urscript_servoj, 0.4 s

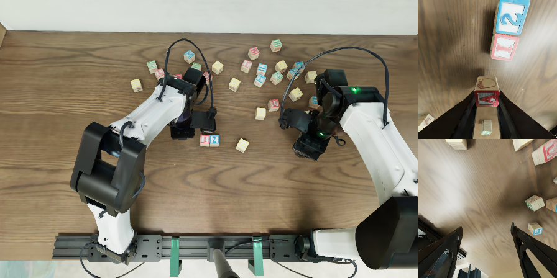R joints 0 93 71 -69 0 -60, 283 -248 123, -1 0 -100, 87 -49 -1, 79. L joints -24 116 84 -59 0 61, 338 100 48, -2 2 -100, -100 -9 2, 29. Camera 63 34 787, 32 -2 -95, 0 -100 2
servoj([-0.0050, 1.6146, 1.2449, -1.2043, -0.0053, -1.0520]) # right
rq_move(55) # right
servoj([-0.4232, 2.0238, 1.4644, -1.0360, -0.0024, 1.0636]) # left
rq_move(181) # left

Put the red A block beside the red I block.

rq_move(53) # right
servoj([-0.4812, 1.9914, 1.3853, -0.9505, 0.0030, 1.0891]) # left
rq_move(255) # left
